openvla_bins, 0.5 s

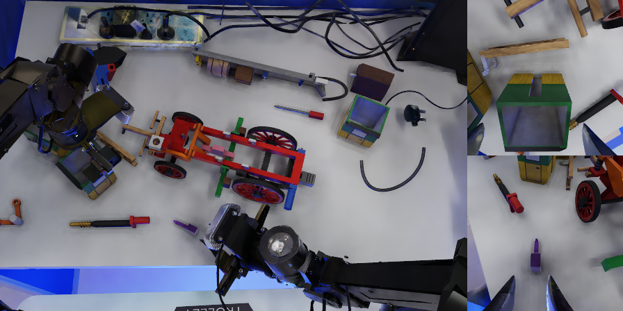R -40 141 807, -79 -21 58, 47 -80 36, 29. L -259 -3 799, -4 37 93, 72 66 -23, 86. Camera 856, 6 -38 -92

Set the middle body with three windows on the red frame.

128 128 128 128 128 128 87 93 85 99 172 145 91 221
